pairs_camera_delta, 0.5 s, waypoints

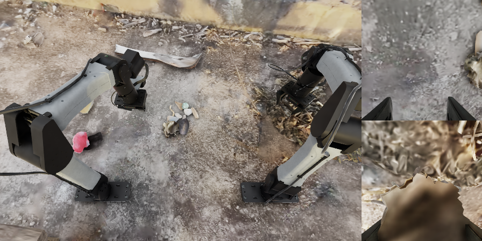R 420 -54 720, -2 54 84, 60 68 -42, 63. L -170 -48 702, 6 39 92, 99 8 -10, 49. Camera 733, -2 -46 -89

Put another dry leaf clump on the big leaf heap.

R: position x=+161 y=-34 z=+12 rotation rx=+5.8 ry=-2.5 rz=-7.7 grip=-7 | L: position x=+133 y=-45 z=+31 rotation rx=+0.9 ry=+1.1 rz=-2.3 grip=-5
